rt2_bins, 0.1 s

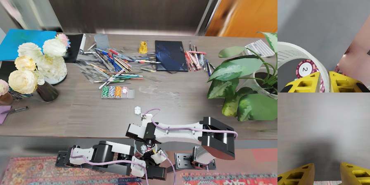R 143 -46 36, 42 2 -91, 1 -100 -2, 30. L 50 -104 -91, 62 -34 -71, -72 -60 -34, 10. Camera -107 8 869, 52 -2 -86, 1 -100 2

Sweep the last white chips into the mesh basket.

0 149 135 130 129 127 133 175 128 128 127 129 128 127 242
